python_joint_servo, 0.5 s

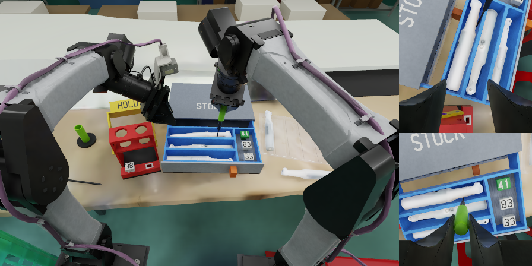R joints 32 100 107 -70 20 38, 346 -51 244, 55 -5 -83, -16 -99 -5, 17. L joints -3 95 84 -59 54 51, 336 93 206, 17 -82 -55, -92 -33 20, 52. Camera -69 -6 628, 64 3 -77, 7 -100 2
right.servo_j([0.565, 1.743, 1.870, -1.216, 0.343, 0.659])
right.gripper.move(0.017)
left.servo_j([-0.050, 1.651, 1.474, -1.029, 0.938, 0.890])
left.gripper.move(0.052)

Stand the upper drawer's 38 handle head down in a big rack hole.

right.servo_j([0.515, 1.654, 1.951, -1.285, 0.288, 0.748])
right.gripper.move(0.000)
left.servo_j([-0.058, 1.739, 1.378, -0.923, 1.146, 1.268])
left.gripper.move(0.053)
